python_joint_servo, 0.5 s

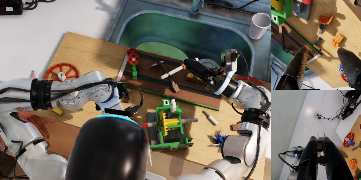R joints -54 -46 9 49 83 76 64, 349 -116 220, 31 92 25, 39 11 -92, 9. L joints -98 67 -74 -37 -9 24 -72, 245 51 146, 26 -23 -94, -50 80 -33, 50. Camera -90 -50 860, 47 8 -88, 16 -99 0
right.servo_j([-0.947, -0.804, 0.163, 0.856, 1.449, 1.332, 1.111])
right.gripper.move(0.009)
left.servo_j([-1.716, 1.177, -1.297, -0.654, -0.164, 0.425, -1.258])
left.gripper.move(0.050)

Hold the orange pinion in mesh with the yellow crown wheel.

right.servo_j([-0.947, -0.804, 0.161, 0.856, 1.450, 1.332, 1.110])
right.gripper.move(0.000)
left.servo_j([-1.664, 0.999, -1.586, -0.472, 0.235, -0.053, -1.368])
